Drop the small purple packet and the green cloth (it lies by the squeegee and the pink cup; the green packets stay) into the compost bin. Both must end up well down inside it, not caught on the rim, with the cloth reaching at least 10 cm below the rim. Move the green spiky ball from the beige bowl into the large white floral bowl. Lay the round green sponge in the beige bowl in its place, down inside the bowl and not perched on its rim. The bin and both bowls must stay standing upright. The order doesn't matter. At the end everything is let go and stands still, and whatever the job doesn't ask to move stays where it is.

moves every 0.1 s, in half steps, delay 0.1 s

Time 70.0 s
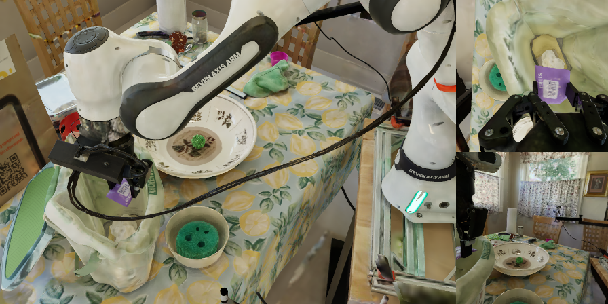C546 R451691406502600499407502537047e562584426

R491502500
R497500502
hold
hold
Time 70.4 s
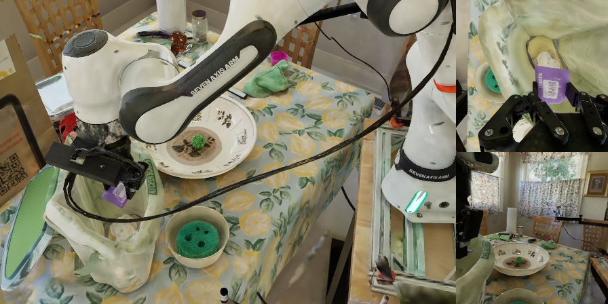C546 R449691406500600500407500537047e561585425

hold
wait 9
R503498501500500500523
R503498501500500500523
R503488501500500500523
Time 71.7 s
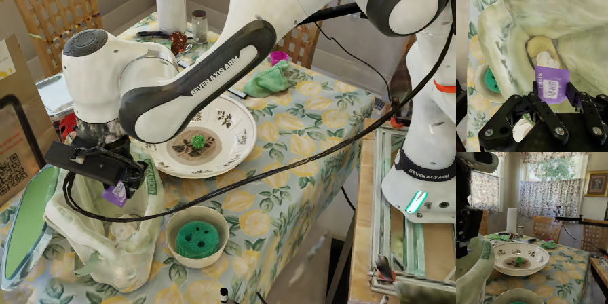C546 R449691406500600500407500537051e561585425

R504480502499502498516
R507464508499504498508
R513450515
R528440537500508496500
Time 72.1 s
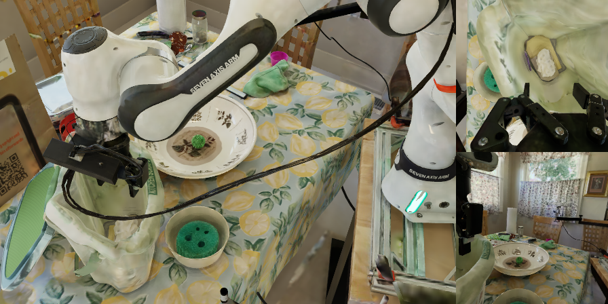C546 R448689407499600500407499538070e562584426

R541436555501510493500
R551448574501512493518
R562462585501512493518
R567476591500512491515
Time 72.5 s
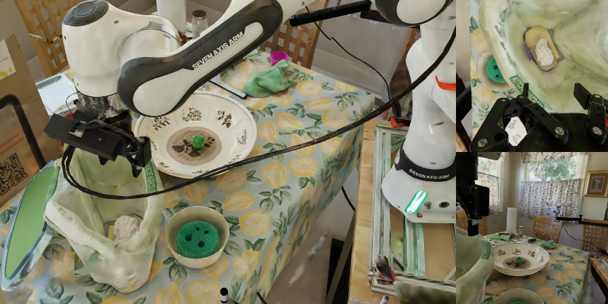C546 R451681414500600501409500542077e565581428

R559486568501508493506
R560494565501508493500
R561498567501508493500
R567502577501510493500
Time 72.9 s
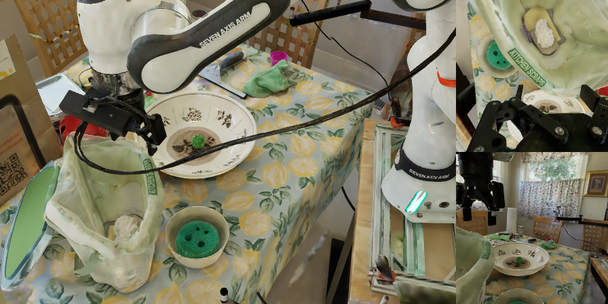C546 R456680426503600502412502547088e570578431

R557500564501508493500
R556500567501508493500
R557502569501510493500
R562506577501510493500
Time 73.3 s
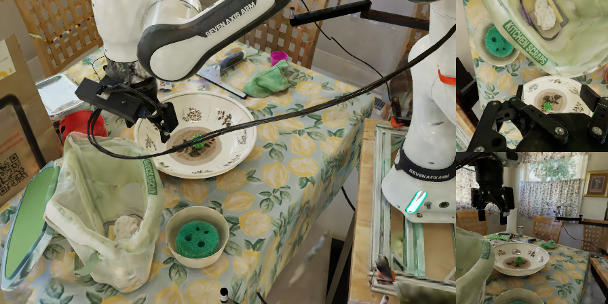C546 R462681436506600503415504552088e572576434

R553504562499508494500
R554506563500510496500
R555506565502510495500
R559510575502510495500
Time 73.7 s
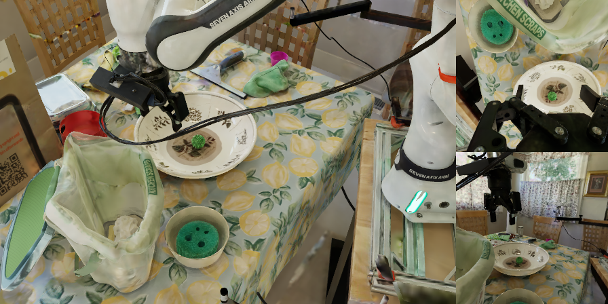C546 R468683447509600503419506558088e575574437

R548506560500508496500
R549508562500510496500
R548510565502510496500
R553514573502512496500
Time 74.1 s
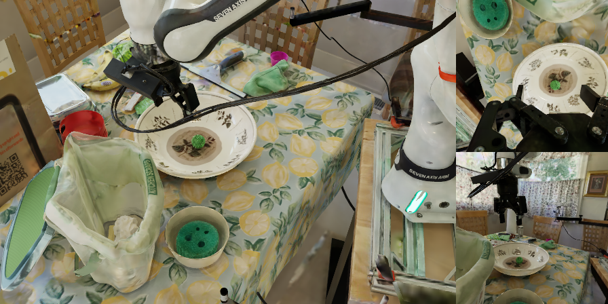C546 R474685458513599504422507563088e576573439

R544510558501510497500
R543512560501512497500
R545514564503512498500
R549516574503512498500
